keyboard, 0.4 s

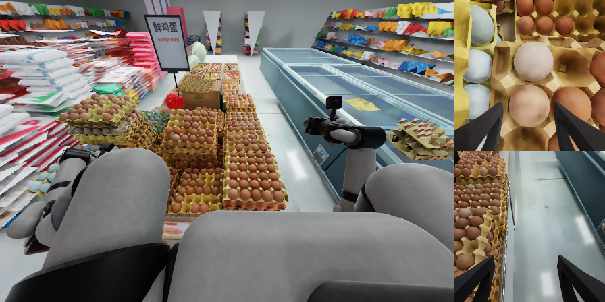R 384 317 482, 8 41 91, 100 0 -8, 59. L -567 542 398, 2 88 47, 100 0 -4, 48. Base. Camera 738, 0 72 70, 100 -1 0

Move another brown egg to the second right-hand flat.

L> f10 x1
